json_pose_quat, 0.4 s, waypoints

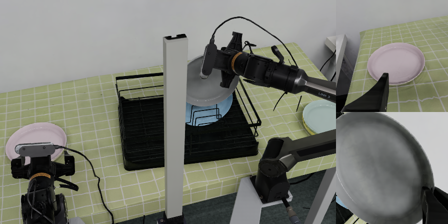R 253 -226 299, 91 0 -42, 40 -33 86, 4. L 171 286 127, 93 -4 -36, -9 -99 -13, 100. Camera -600 168 957, 70 -20 -68, -27 -96 0
{"right": {"position": [0.253, -0.226, 0.299], "rotation": [0.310, 0.687, 0.489, 0.438], "gripper": 0.004}, "left": {"position": [0.171, 0.286, 0.127], "rotation": [0.027, -0.822, 0.074, -0.563], "gripper": 0.100}}

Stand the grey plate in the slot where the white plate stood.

{"right": {"position": [0.253, -0.225, 0.288], "rotation": [0.309, 0.688, 0.487, 0.442], "gripper": 0.000}, "left": {"position": [0.171, 0.286, 0.128], "rotation": [0.027, -0.822, 0.073, -0.563]}}
